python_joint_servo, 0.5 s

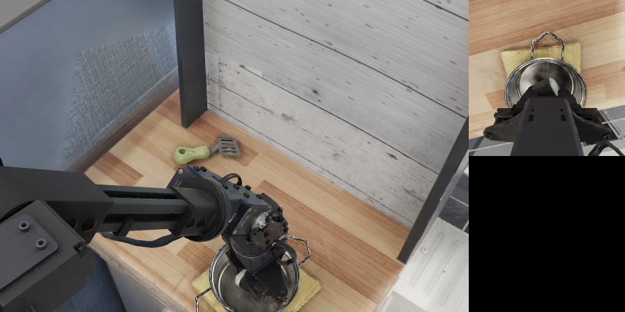R joints -6 7 44 0 35 7, 251 -33 34, 7 -2 -100, -27 -96 0, 27. Camera 30 -175 610, 47 36 -80, 61 -80 0
arm.servo_j([-0.107, 0.122, 0.763, 0.000, 0.607, 0.124])
arm.gripper.move(0.027)

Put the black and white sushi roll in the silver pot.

arm.servo_j([-0.108, 0.124, 0.772, 0.006, 0.594, 0.130])
arm.gripper.move(0.022)
